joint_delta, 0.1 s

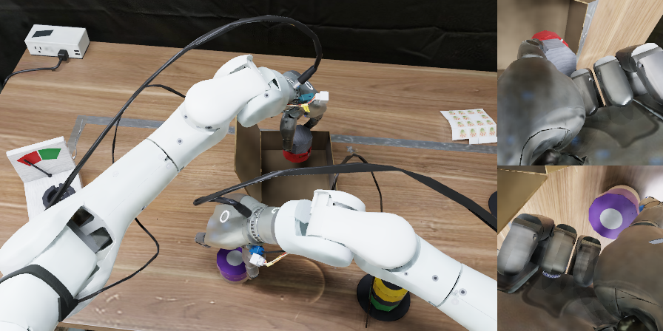R joints -21 -30 -62 -110 -60 14 46, 425 112 58, 21 -14 -97, -53 -85 0, 82, tips -53 -121 233, -51 -218 233, -13 -144 130, 6 -146 130, 25 -150 123. L joints 8 20 48 -78 61 -13 -47, 662 23 107, 12 22 -97, 88 -48 0, 48, tips -40 135 237, -40 193 237, -12 143 138, 9 144 134, 28 149 125. Camera 25 52 849, 60 6 -80, 9 -100 0

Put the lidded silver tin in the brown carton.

R503502498503499502498503t500500500i500501500 L501500502501502500504452i500500500r500500500l500500500
